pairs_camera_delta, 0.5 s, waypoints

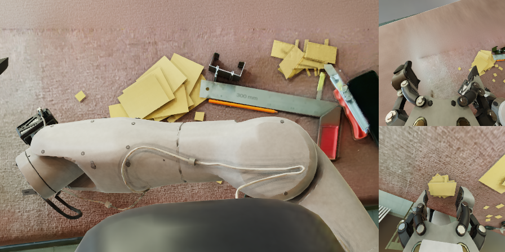R -212 86 901, -9 15 98, 79 -60 16, 71. L -350 -120 706, 19 -68 71, 97 24 -3, 121. Camera 928, 0 -21 -98

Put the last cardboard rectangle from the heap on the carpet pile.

R: position x=-1 y=-17 z=-76 rotation rx=+0.2 ry=-0.5 rz=+0.0 grip=-1
